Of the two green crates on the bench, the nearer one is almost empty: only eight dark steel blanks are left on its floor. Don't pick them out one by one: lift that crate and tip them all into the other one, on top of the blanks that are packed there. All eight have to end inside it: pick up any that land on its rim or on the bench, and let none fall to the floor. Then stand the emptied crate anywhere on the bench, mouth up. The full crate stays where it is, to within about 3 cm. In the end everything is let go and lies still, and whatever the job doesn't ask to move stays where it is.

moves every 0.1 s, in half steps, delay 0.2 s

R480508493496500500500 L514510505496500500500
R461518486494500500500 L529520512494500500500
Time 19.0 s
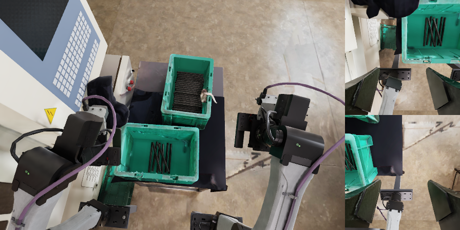C568 R565654288504591542600500491087 L446652280499589546599506491087

R437528476490500501490 L545532521488500501490
R428526467490502501490 L555540525486496501490
R428522463492506500494 L556542530486494501494
R454510473496508498500 L537528520492492500500
R456516473494510498492 L535528522492492500492
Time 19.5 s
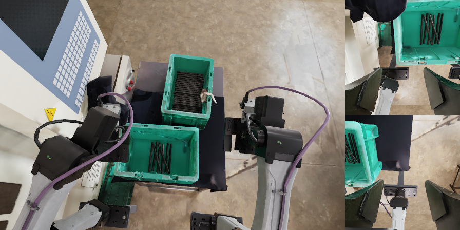C568 R555660285500594534600501496078 L453657283499592539599506487077

R450522473492510498492 L541532525490492499492
R434532464488508499494 L552544527486494501495
R454520473492508500500 L541534523488494501500
R460522473492510500489 L543534523488494499489
R454526471488510499490 L545536525484494497489
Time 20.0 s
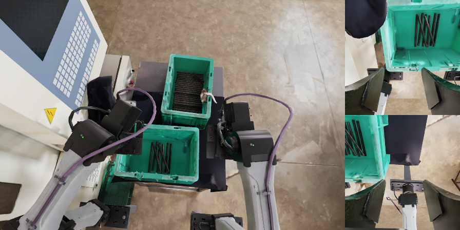C568 R541667280500597525600501497070 L462666288497595530599507488069

R438538466484506499494 L556544530480496497494
R458526473488508499500 L547532523484496497500
R467532478484508499495 L543532523484498495496
R473536482482508499495 L537526520484498495500
R469542482478506499500 L535528524482498495500
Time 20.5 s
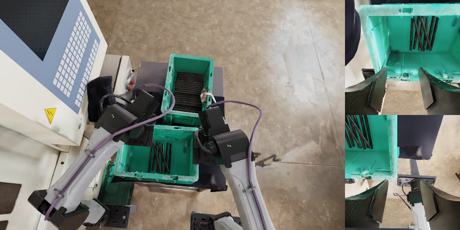C568 R532671276499598518600501497059 L468674294494598521599509489058

R471540484480504499500 L531532522480496497500
R473532484482504501500 L525526514482498497500
R481522485486504501500 L516514507486496497500
R485518487488502501500 L508508506488496497500
R489516487488502501500 L504508506488496497500
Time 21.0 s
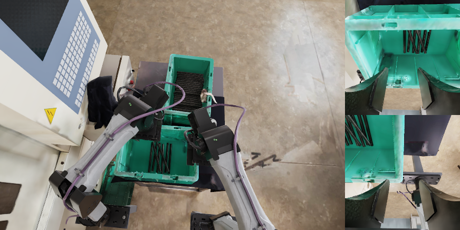C568 R528678274501600509600499495055 L475680298494599511599507487055

R489518485486502501500 L503512508488496499500
R489520485484500503500 L502514506486498499500
R489520483484500503500 L502512504486498499500
R489518483484500503500 L500512504486498499500
R491514485486500503500 L498506500488500501500
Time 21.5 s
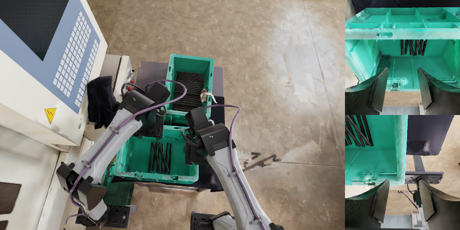C568 R527680275501600506600499495055 L476683301496600508599505489055

R491510485488500501500 L496504496490500501500
R493506486490500501500 L495500492490500501500
R495504484492500501500 L495498490492500501500
R495504484492500501500 L495498490492502501500
R495504484492500501500 L493498490492500501500
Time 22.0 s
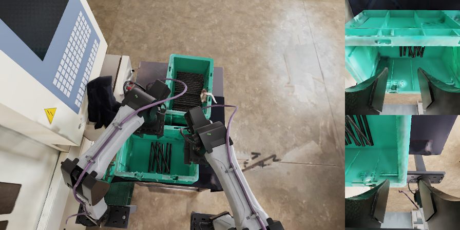C568 R526682275501600503600500495055 L477685303496600506599505490055

R495502486492500501500 L493498488492500501500
R497502488494500500500 L493500488492500503500
R499502490494502500500 L495500492494500502500
R503500490 L496500494
R504500492 L498500496
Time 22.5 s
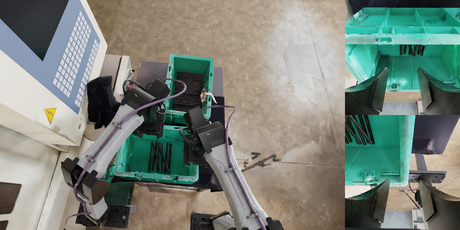C568 R525682274499600502600501495055 L476684302496600503599505489055

R504500492
R504500492
R504500494
R504500496
hold
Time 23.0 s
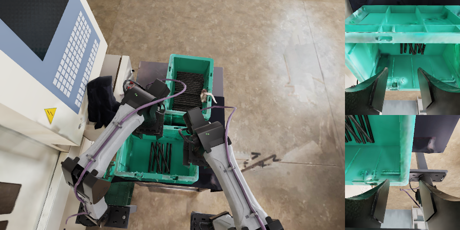C568 R525682273500600500600500494055 L476684301496600502599505489055

hold
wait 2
R500514500
R500528498
R498554502
R495568514510502503500
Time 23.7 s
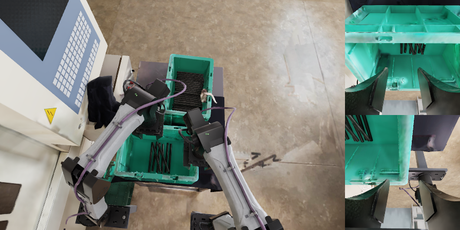C568 R525684271501600497600499494055 L476684301496600502599505489055

R490568525516502505500
R488560533520502507500
R486538539522502507500
R488526537522500507500
R488510535522500507460
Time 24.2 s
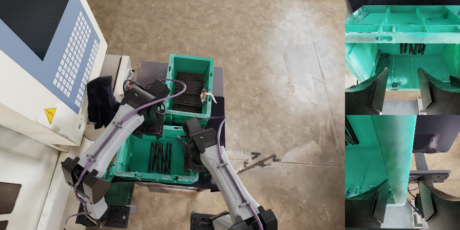C568 R527697268503599490600496494055 L476684301495600502599505489055

R490504531518500507460
R490496527518500505461
R497494524516500501481
R497494524516498501481
R498494526516500501481
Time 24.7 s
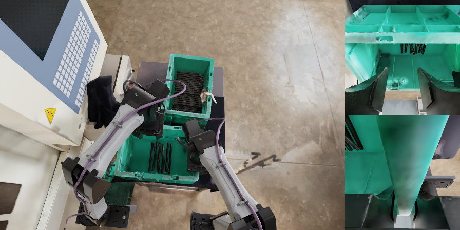C568 R525700269500600492600499493019 L476684301495600502599505489055

R504492524516500501490
R513490521514500501490
R533486518514500501490
R551482517512500501490
R573484513510500499490
R590486506506502494490
